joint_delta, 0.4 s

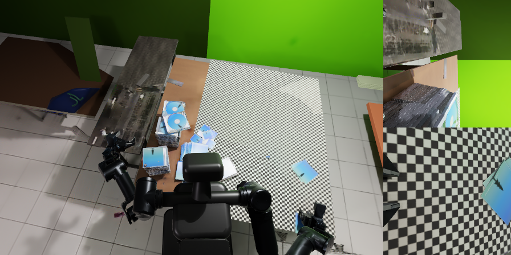R joints 61 -9 -59 -103 -20 26 42, -12 -630 18, 54 -18 -82, -29 -96 1, 36. L joints 3 11 38 -110 -3 31 -63, 464 429 183, 88 -38 -27, -39 -92 1, 107. Camera -170 34 1365, 49 0 -87, -2 -100 -1

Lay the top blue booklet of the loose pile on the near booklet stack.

R550503517500454470470499
